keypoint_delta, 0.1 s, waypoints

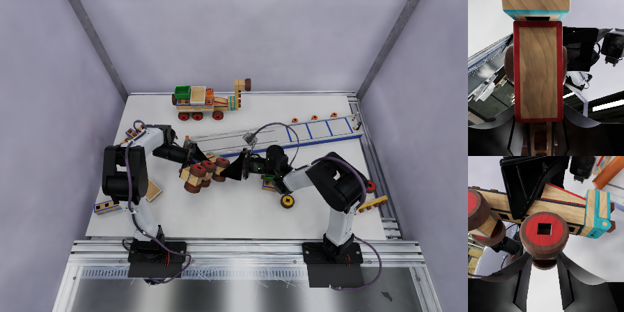R -50 828 431, -98 5 18, 17 70 69, 31. L -107 797 433, 93 33 -14, 34 -71 62, 31. Camera 960, -2 86 51, 100 2 0

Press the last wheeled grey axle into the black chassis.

R499488510508511534498467492 L502503496487528474507482512
